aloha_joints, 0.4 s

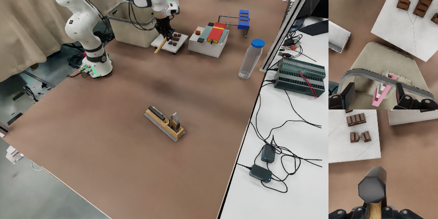R joints 18 -15 13 -149 24 141 -71, 370 -262 216, 2 26 -97, 100 -10 -1, 19. L joints -49 2 -12 -121 -24 117 -78, 183 22 271, -35 -13 -93, 47 -88 -6, 65. Camera 862 -1147 851, -31 50 -81, 88 48 -3
[-0.860, 0.030, -0.213, -2.105, -0.415, 2.038, -1.364, 0.73, 0.314, -0.268, 0.226, -2.604, 0.427, 2.454, -1.240, 0.21]

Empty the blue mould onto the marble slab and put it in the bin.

[-0.753, -0.023, -0.113, -2.203, -0.561, 1.961, -1.272, 0.72, 0.314, -0.268, 0.226, -2.604, 0.427, 2.454, -1.240, 0.00]
